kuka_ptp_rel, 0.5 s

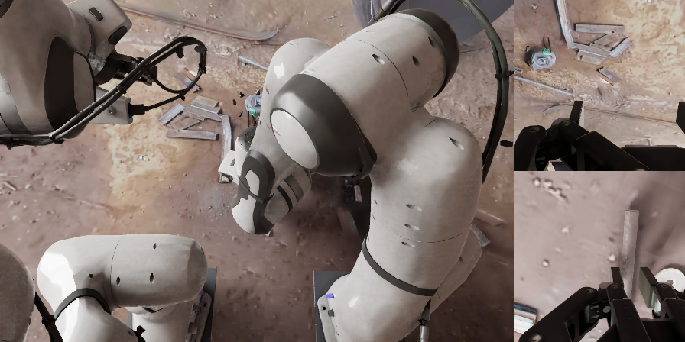R joints 39 20 2 -159 -6 178 -65, 270 28 16, -1 1 -100, -94 -35 0, 24. L joints 2 -64 8 -161 3 125 7, 343 269 443, 47 -1 -88, 3 100 0, 89. Camera -114 -2 969, 45 3 -89, 3 -100 -2

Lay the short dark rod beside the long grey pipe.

R: PTP_REL {A1 -0.06, A2 0.04, A3 0.04, A4 0.04, A5 0.14, A6 0.00, A7 -0.16}
R: GRIP(24.7)
